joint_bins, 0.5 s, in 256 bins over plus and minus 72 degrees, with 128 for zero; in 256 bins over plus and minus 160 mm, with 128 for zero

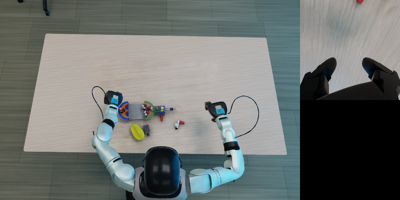R joints -28 -68 18 8 -29 -4 13, 320 -264 147, 1 1 -100, 90 44 1, 48, tips -13 53 128, -13 109 126, -47 42 56. L joints -79 54 -108 33 1 21 23, 392 264 81, 15 32 -94, 91 -42 0, 27, tips 11 61 127, 11 96 129, 46 40 54. Camera 59 57 1200, 30 0 -95, 3 -100 1

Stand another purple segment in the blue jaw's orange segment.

128 128 128 128 128 128 128 144 128 128 128 128 128 128 128 128 128 128 128 128 127 128 129 128 92 128 128 128 128 129 128 128 128 128
